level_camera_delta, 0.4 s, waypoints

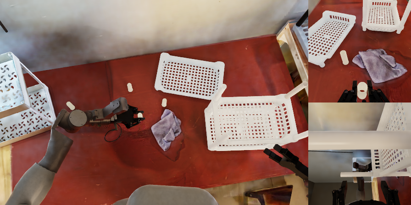R 383 858 122, -79 0 62, 0 100 0, 69. L -51 999 277, 84 50 18, 21 0 -98, 19. Camera 1084, 0 95 32, 100 0 0

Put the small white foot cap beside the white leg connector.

R500500500500500500501 L532513521499494499484
